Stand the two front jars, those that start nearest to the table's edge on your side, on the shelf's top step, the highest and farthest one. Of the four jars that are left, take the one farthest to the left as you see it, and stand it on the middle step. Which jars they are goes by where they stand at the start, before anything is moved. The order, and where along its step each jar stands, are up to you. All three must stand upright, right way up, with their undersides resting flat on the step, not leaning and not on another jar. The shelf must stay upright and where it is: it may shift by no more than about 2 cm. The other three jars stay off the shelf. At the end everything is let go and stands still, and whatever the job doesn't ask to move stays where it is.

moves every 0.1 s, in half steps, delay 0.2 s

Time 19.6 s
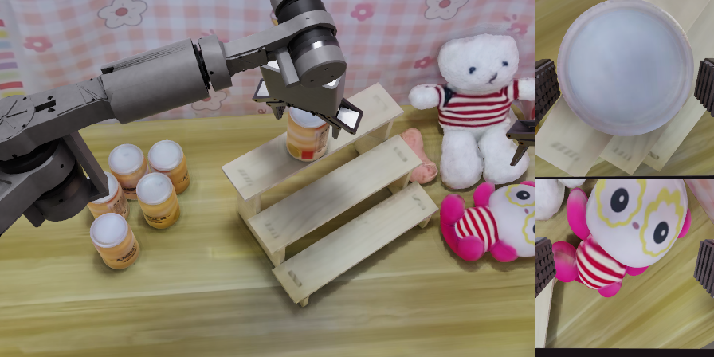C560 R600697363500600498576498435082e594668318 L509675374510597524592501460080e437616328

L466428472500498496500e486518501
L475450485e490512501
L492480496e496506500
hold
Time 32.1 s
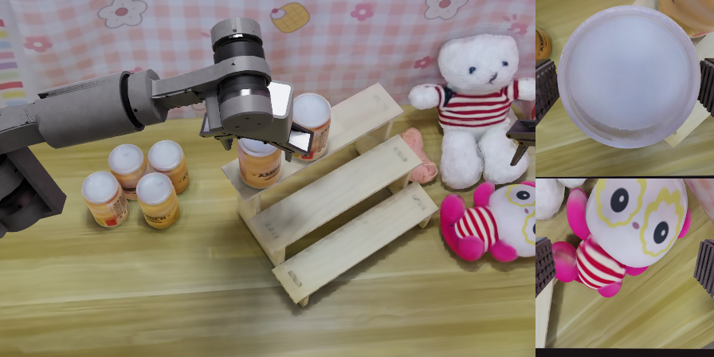C560 R600697363500600498576498435082e594668318 L493679366505597525598501479080e423623331

L481414477e504480506
L494462492e502490502
L500492498
hold
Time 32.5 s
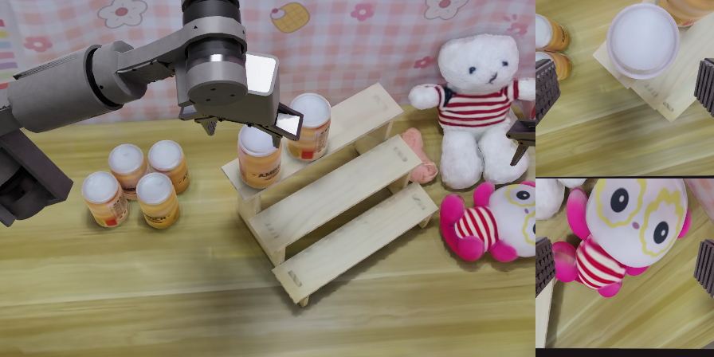C560 R600697363500600498576498435082e594668318 L489663361506597525598500478080e423620332

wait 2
L500500502e500502500
L502500502500504498500e498506500
L504500502500508496500e498512498
L504498504500512496500e498516496
L506498506500516496500e498522496
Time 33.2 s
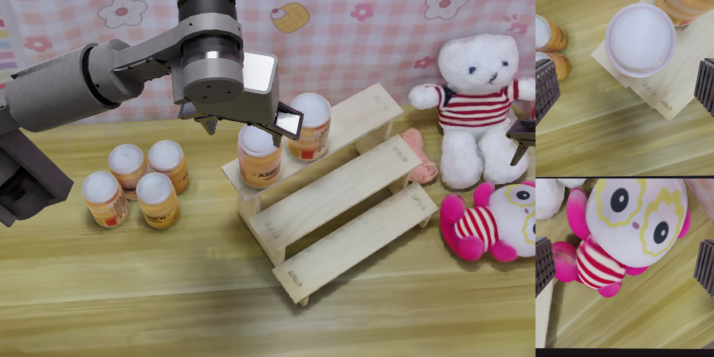C560 R600697363500600498576498435082e594668318 L489663362508596525597499475080e423622331

L506500508500518494500e496526494
L503500510500518492500e494532492
L501500514502520492500e495538490
L499502516504522492500e495542488
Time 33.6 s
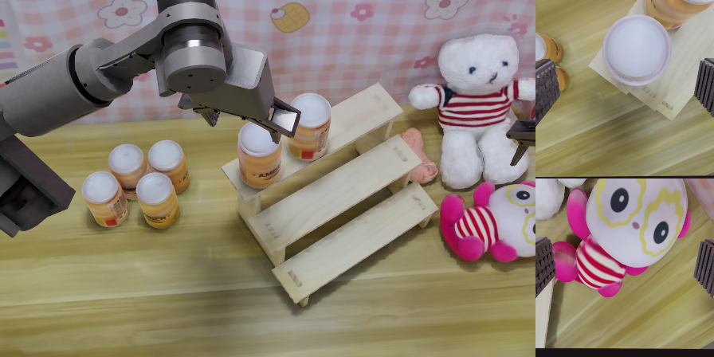C560 R600697363500600498576498435082e594668318 L490662364515596525592495462080e421628330

L493504518505522490500e493544486
L489506519503522490500e493546484
L483508521504522492500e495546482
L477510525506522492500e493550480
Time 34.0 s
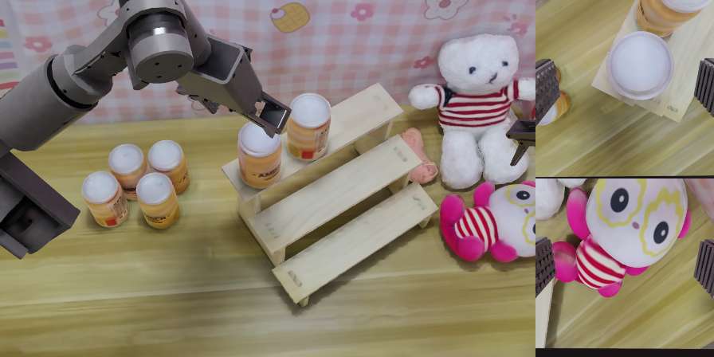C560 R600697363500600498576498435082e594668318 L488662368524594525585492448080e420635327

L470516526507520490500e493552476
L462522526506518492500e492554473
L455528523506516494500e494550472
L449534523506514494500e494552470
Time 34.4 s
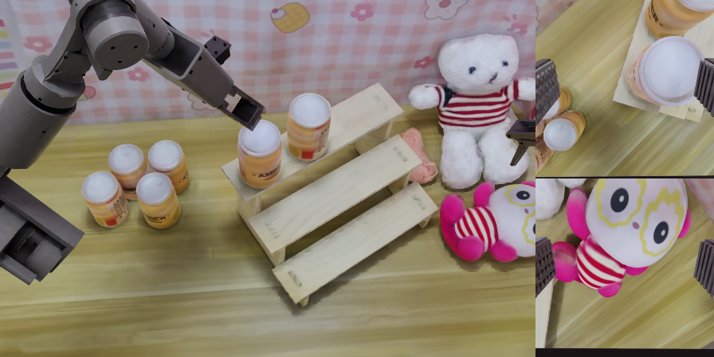C560 R600697363500600498576498435082e594668318 L482665374533591526575491434080e419646322

L441540521506514496500e494550468
L435546518506512498500e494548466
L431550516506510498500e494546464
L427556508504510500500e494544464
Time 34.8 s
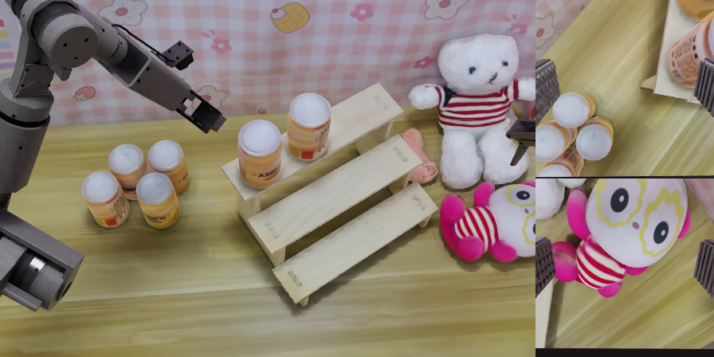C560 R600697363500600498576498435082e594668318 L469673379538588527567494426080e418656316

L424560502502508502500e496542464
L424564496502506502500e496540462
L426564492502506502500e496538462
L427566486500506504500e498534464
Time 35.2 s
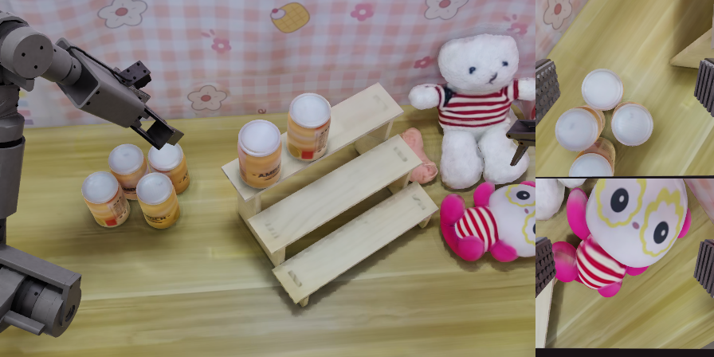C560 R600697363500600498576498435082e594668318 L451687380538588528561498421080e417666307

L429564480498506504500e498530466
L435560476498504504500e498526468
L441554477498504504500e498524470
L449550475498504504500e499520474
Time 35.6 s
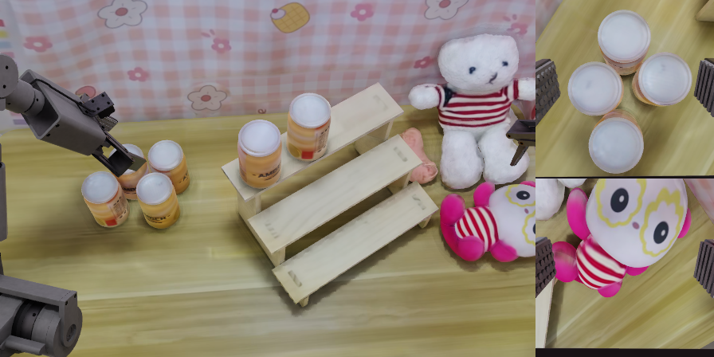C560 R600697363500600498576498435082e594668318 L437700376536590525557500418080e416672301

L457542478498502504500e499518478
L465534480e499512482
L475524485498502502500e501510488
L484516491e500504494
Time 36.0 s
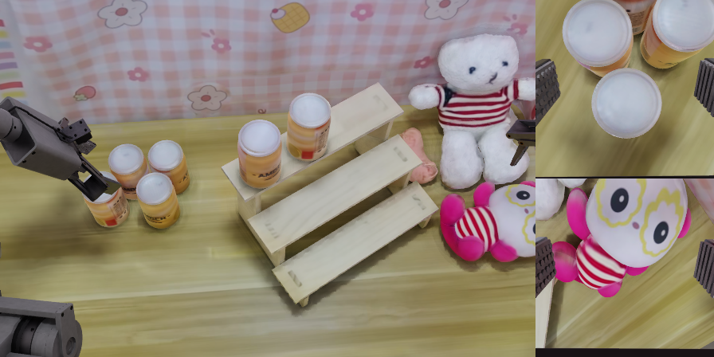C560 R600697363500600498576498435082e594668318 L429707372535591524556500417080e416675297

L492508498e500502496
L496502498
hold
hold
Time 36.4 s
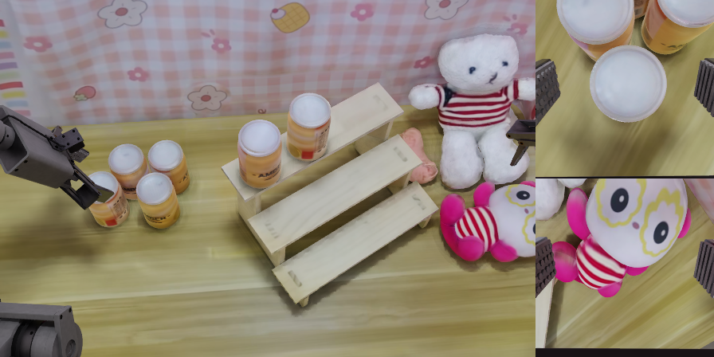C560 R600697363500600498576498435082e594668318 L428709371535591523555500417080e416676296

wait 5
L498512500
L498522498
L498526496500502502500
L496522496e463514482
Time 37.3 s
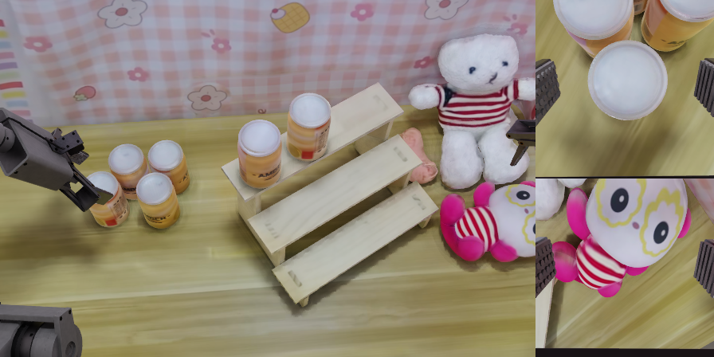C560 R600697363500600498576498435082e594668318 L427711370535591523555500417080e415677295

L498518498e453514481
L494520498
L496518498
L498516498
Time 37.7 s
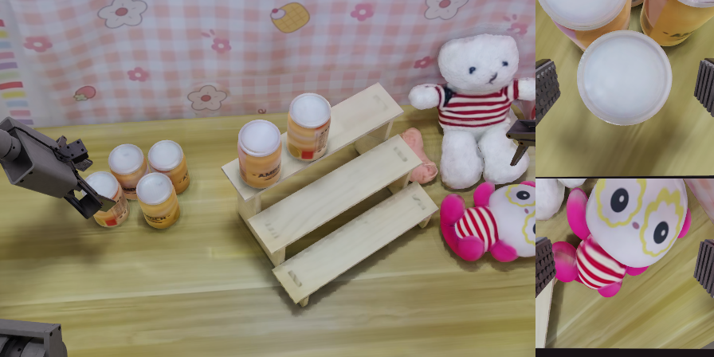C560 R600697363500600498576498435082e594668318 L427715370534591522554501416080e410679292

L500514498e467508486
L500512498e459508486
L494512498
L496510500
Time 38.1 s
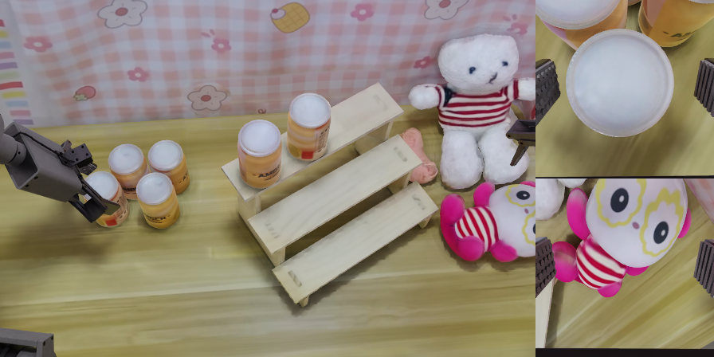C560 R600697363500600498576498435082e594668318 L427719370534591522554500416080e407680290

L500508498
L500508498e469504490
L500508500e461502490
L494508498
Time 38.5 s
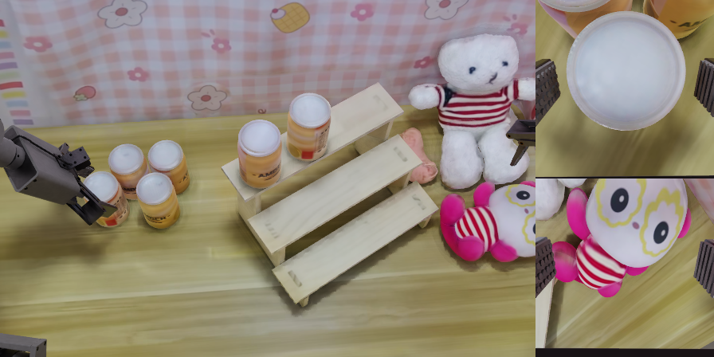C560 R600697363500600498576498435082e594668318 L428720370535591522554500416080e403681289

L496506500
L500506500
L500506500e474500493
L500504500e468500492
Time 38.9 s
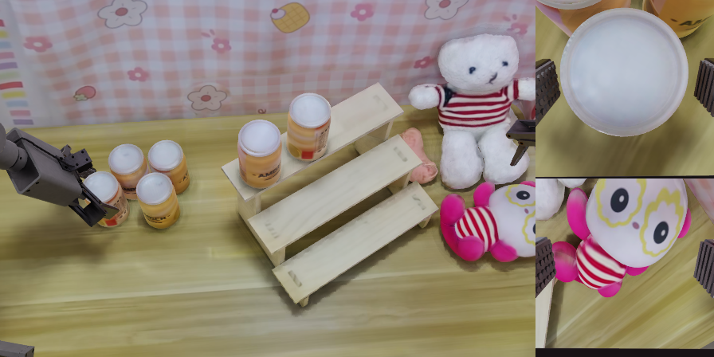C560 R600697363500600498576498435082e594668318 L427721370534591522554500416080e399681288

L494506498
L498506498
L500506500
L500504500e478500495
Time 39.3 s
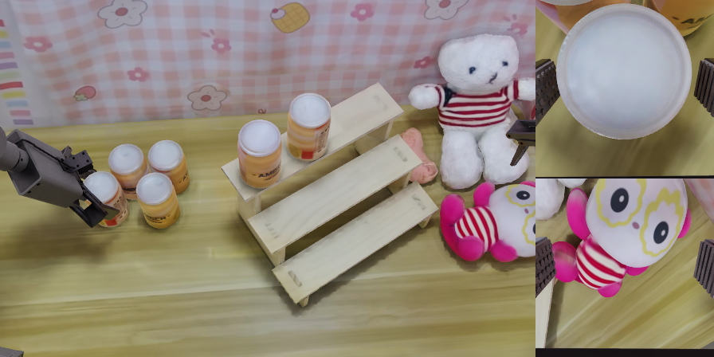C560 R600697363500600498576498435082e594668318 L427722370534591522554500416080e395681287

L500504500e474498495
L496506500
L498506498
L500504498
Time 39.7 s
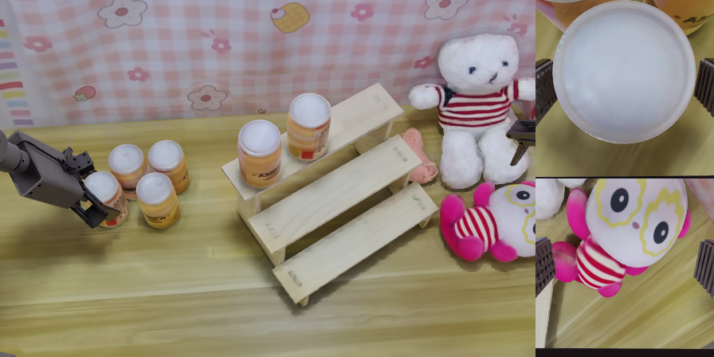C560 R600697363500600498576498435082e594668318 L427723370534591522554500416080e393680287

hold
Le488500497
Le486500497
hold
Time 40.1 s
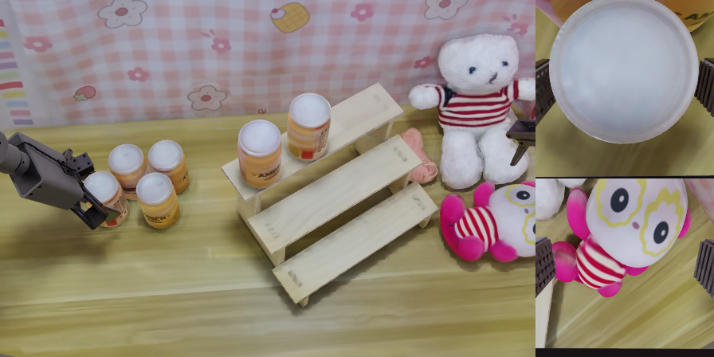C560 R600697363500600498576498435082e594668318 L428724370534591522554500416080e393680287

hold
hold
L500500502502500500491
L498500502502500498491
L498502500500500500483
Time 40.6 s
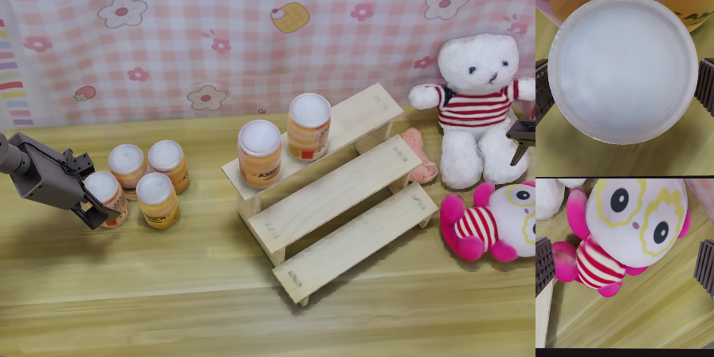C560 R600697363500600498576498435082e594668318 L427724370534591523554501416074e392680286

L500500500500500500483
L500500500500500500485
L500500500500500500488
L502500500500500500491
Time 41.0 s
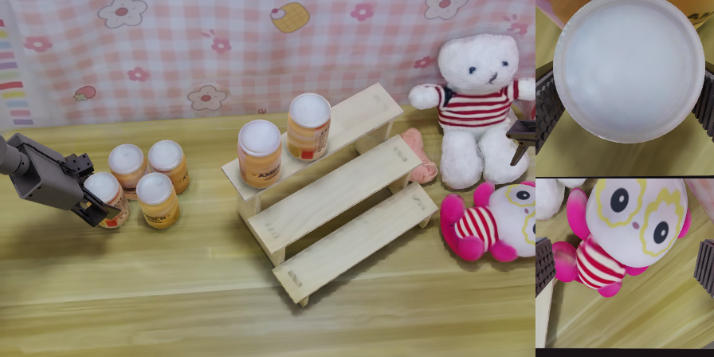C560 R600697363500600498576498435082e594668318 L427724370534591523554500416063e391680286

L500500500500500500491
L504486496e500498504
L519452487498498498490e503494510
L532416470498498494490e507490520
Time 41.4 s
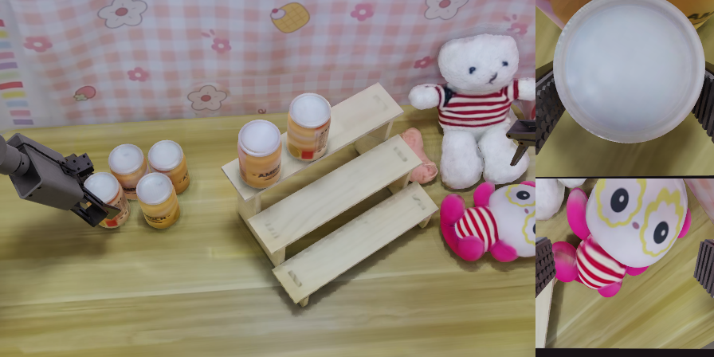C560 R600697363500600498576498435082e594668318 L427723369534591523554500416063e392680287

L537388456e508488527
L529382444500502498490e510484533
L520392437e512482535
L505410440504502504490e510484529
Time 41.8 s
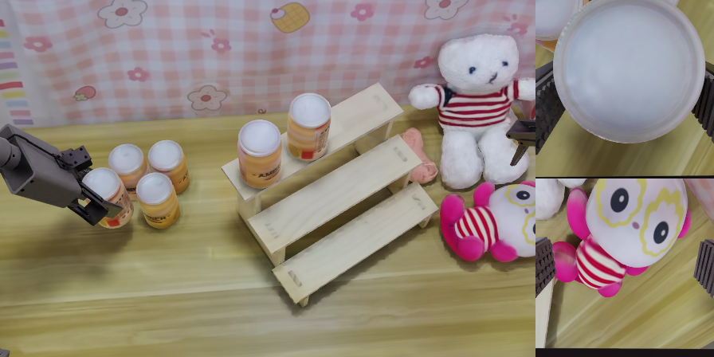C560 R600697363500600498576498435082e594668318 L434699357537591521554497416063e393678292

L497434452506500506490e507486522
L498462472e505492514
L499486490e502496506
hold
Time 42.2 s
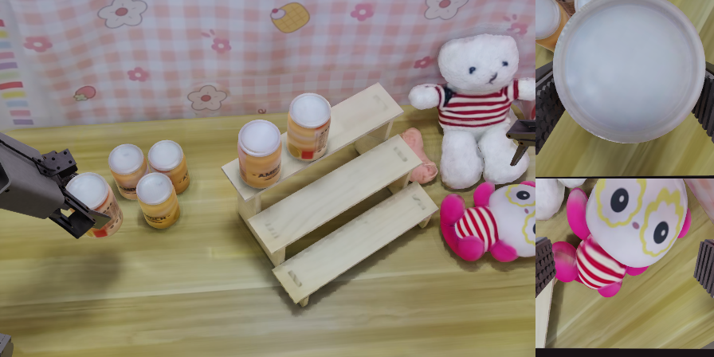C560 R600697363500600498576498435082e594668318 L433688348534591522554500416063e394675296

hold
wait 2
L504500500e500498502
L510498501e504496504
L520496503498498500490e507494510
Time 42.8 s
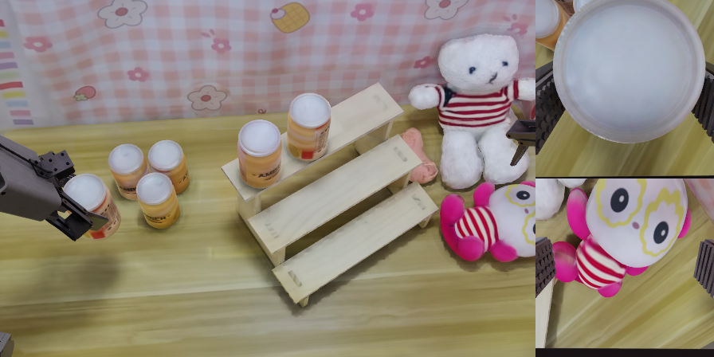C560 R600697363500600498576498435082e594668318 L434687348534591522555500416063e395675297

L532496504496496498490e511492515
L540494504494496498490e513490517
L548492503494494500490e517486521
L556492503494492500490e521484523
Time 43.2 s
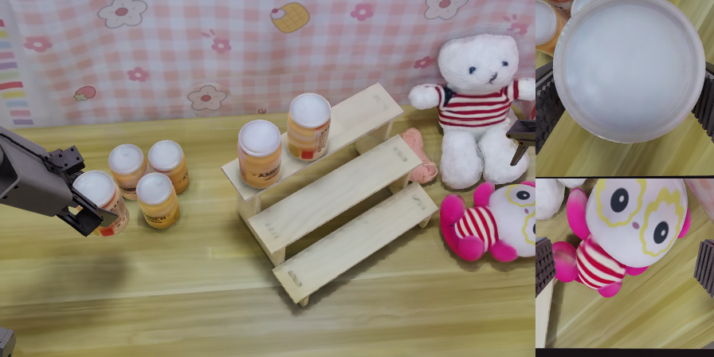C560 R600697363500600498576498435082e594668318 L439686349534592521557497418063e396673299

L562492502492492500490e523482525
L564492500490490499490e524478527
L568492498492488500490e526476528
L572494494492486502490e530474530
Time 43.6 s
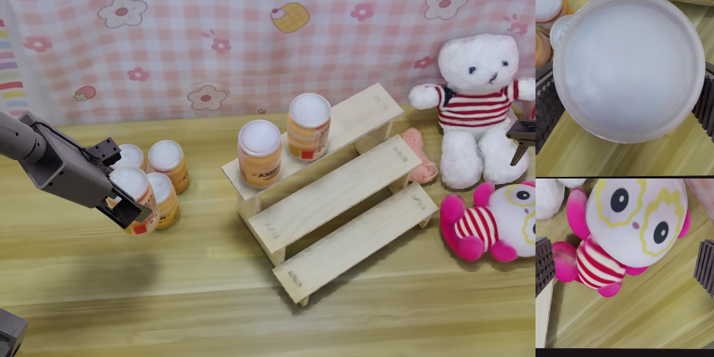C560 R600697363500600498576498435082e594668318 L454685349533593517565491424063e402668305

L575494492490486503490e532470532
L573496490490484505490e534466532
L571498488492482506490e536466530
L569498488494480508490e536464528
